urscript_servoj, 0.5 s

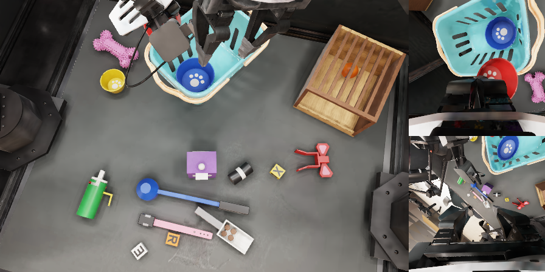R joints -23 24 -53 24 108 37, 100 -1 354, -32 30 -90, 58 -69 -44, 70. L joints 25 -4 11 21 63 66, 243 122 231, 43 -20 -88, -58 69 -44, 2. Camera -115 -29 700, 28 8 -96, 24 -97 -1
servoj([-0.3929, 0.4204, -0.9255, 0.4191, 1.8839, 0.6487]) # right
rq_move(4) # right
servoj([0.4359, -0.0755, 0.1855, 0.3717, 1.1007, 1.1600]) # left
rq_move(246) # left

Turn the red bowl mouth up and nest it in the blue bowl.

servoj([-0.2725, 0.3270, -0.7595, -0.0070, 1.8261, 0.0444]) # right
rq_move(0) # right
servoj([0.6999, 0.4233, -0.4734, -0.2541, 1.6526, 1.2001]) # left
rq_move(255) # left
